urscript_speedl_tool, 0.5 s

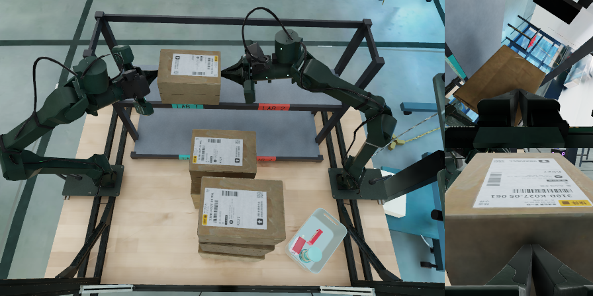R 20 611 526, -98 20 4, 4 -1 100, 0. L -171 600 517, 71 24 67, -22 -82 53, 0. Camera 1028, 2 90 43, 100 -3 0

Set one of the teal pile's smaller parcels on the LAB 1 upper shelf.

speedl(in_tool([-0.034, 0.042, 0.030, -0.02, 0.00, 0.01]), a=5) # right
rq_move(255) # right
speedl(in_tool([0.055, 0.000, 0.023, -0.06, 0.12, -0.01]), a=5) # left
rq_move(255) # left
